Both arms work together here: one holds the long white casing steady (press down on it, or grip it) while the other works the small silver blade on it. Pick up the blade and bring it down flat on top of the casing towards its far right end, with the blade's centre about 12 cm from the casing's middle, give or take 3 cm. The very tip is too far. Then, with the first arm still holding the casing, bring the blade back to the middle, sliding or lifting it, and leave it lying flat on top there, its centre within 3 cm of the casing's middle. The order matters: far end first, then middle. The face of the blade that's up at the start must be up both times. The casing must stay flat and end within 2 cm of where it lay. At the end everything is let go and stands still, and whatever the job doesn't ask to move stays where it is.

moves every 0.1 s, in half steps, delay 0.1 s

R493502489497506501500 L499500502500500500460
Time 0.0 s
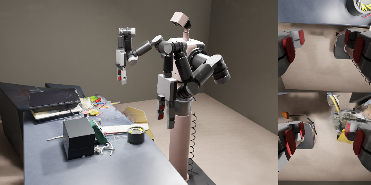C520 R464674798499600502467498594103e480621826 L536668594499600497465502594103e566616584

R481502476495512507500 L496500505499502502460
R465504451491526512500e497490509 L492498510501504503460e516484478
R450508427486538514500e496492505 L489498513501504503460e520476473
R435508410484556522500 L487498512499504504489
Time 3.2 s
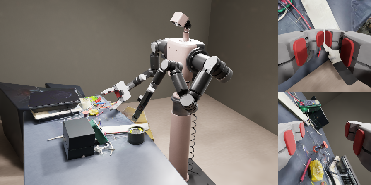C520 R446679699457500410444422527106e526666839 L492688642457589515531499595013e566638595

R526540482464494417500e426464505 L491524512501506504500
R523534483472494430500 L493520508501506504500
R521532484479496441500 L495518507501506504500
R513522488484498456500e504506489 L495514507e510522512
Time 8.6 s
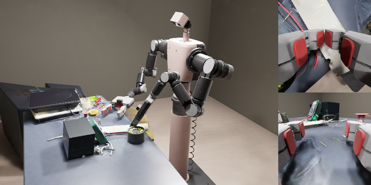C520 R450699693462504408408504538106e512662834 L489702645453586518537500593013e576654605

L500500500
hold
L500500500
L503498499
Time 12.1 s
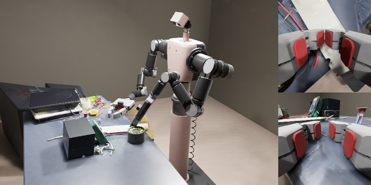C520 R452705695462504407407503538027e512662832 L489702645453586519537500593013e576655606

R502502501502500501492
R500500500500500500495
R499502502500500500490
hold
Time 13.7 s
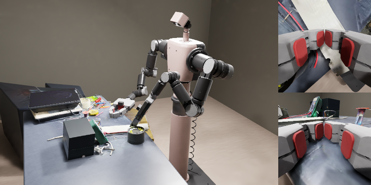C520 R452705695462504407407502538012e512663833 L489702645453586519537500593013e576655606

R500490500500500500519
R500490500500500500507
R502496501
Re510504502
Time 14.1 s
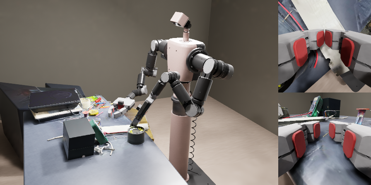C520 R452704695463505407407501537028e512662834 L489702645453586519537500593013e576655606

Re509506499
hold
hold
R500498500500500500505
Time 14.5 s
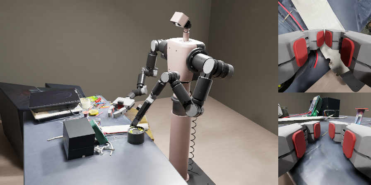C520 R452705696463506407407501537029e513663835 L489702645453586519537500593013e576655606

hold
hold
hold
hold
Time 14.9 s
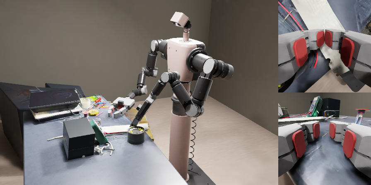C520 R452704696463506407407501537031e513663835 L489702645453586519537500593013e576655606

hold
hold
R500500500500500500505
hold
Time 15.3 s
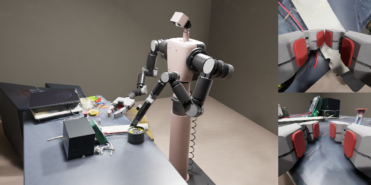C520 R452704696463506407407501537031e513663835 L489702645453586519537500593013e576655606

hold
hold
hold
hold
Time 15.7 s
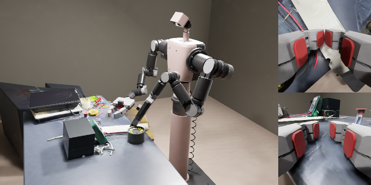C520 R452704696463506407407501537029e513663835 L489702645453586519537500593013e576655606

hold
hold
hold
hold
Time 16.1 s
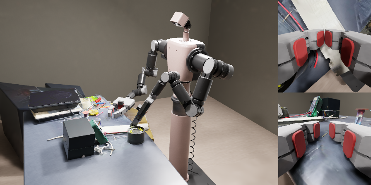C520 R452704696463506407407501537027e513663835 L489702645453586519537500593013e576655606

R500500500500500500506
hold
hold
hold
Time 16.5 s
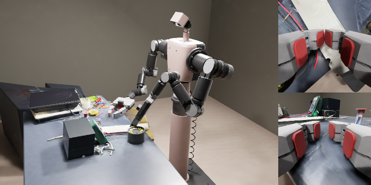C520 R452704696463506407407501537029e513663835 L489702645453586519537500593013e576655606

hold
hold
hold
hold
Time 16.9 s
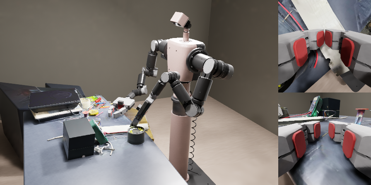C520 R452704696463506407407501537029e513663835 L489702645453586519537500593013e576655606

hold
hold
hold
hold
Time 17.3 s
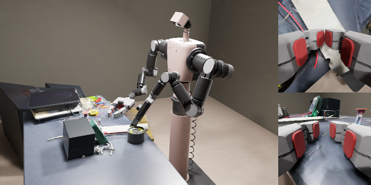C520 R452704696463506407407501537032e513663835 L489702645453586519537500593013e576655606

hold
hold
R500500500500500500505
hold
